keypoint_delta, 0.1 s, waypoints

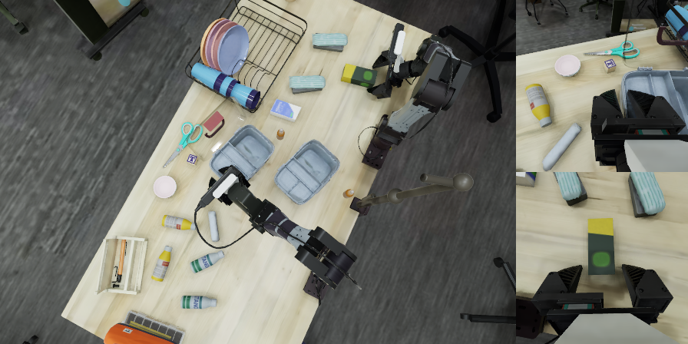R 413 1208 586, -64 75 18, 27 0 96, 89. L -144 1152 208, -62 52 59, 69 0 73, 30. Camera 1244, -1 98 19, 100 1 0

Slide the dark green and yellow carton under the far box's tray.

R499500500502500504499500496 L500500500502501503496501497
